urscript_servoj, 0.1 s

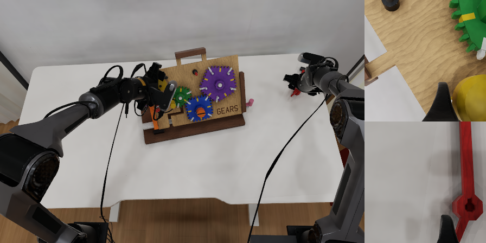R joints -6 135 -91 -14 26 29, 519 -390 59, 37 -15 -92, -39 -92 0, 42. L joints -23 107 -69 -12 19 110, 439 107 209, 55 -32 -77, -65 41 -64, 57. Camera 14 -10 873, 41 6 -91, 2 -100 -6
servoj([-0.1122, 2.3588, -1.5863, -0.2482, 0.4616, 0.5035]) # right
rq_move(147) # right
servoj([-0.3965, 1.8597, -1.2029, -0.2091, 0.3230, 1.9179]) # left
rq_move(109) # left

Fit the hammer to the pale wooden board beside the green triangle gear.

servoj([-0.1204, 2.4064, -1.6274, -0.2609, 0.4410, 0.5068]) # right
rq_move(148) # right
rq_move(108) # left
